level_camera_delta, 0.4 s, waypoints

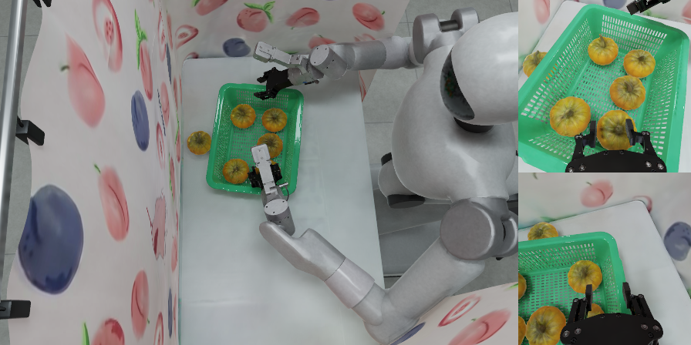R 6 1137 622, -68 72 13, 19 0 98, 44. L 10 1178 380, -16 67 72, 95 -9 29, 43. Camera 1294, 0 95 30, 100 0 0

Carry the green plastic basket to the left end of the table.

R502508509501496503501 L489480481496450502501
